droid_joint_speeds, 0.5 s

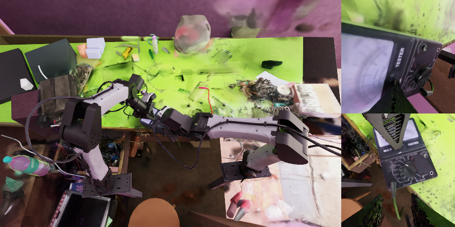R joints 64 87 57 -27 13 20, 200 16 111, 44 38 -82, 65 -76 0, 38. L joints -25 109 74 -53 33 -8, 277 83 61, -20 -50 -84, -25 -80 54, 0. Camera -111 24 839, 46 -3 -89, -10 -99 -2

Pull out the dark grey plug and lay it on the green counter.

[0.00, 0.01, 0.01, -0.01, -0.01, 0.00, 0.60, 0.00, 0.00, 0.00, 0.00, 0.00, 0.00, 1.00]
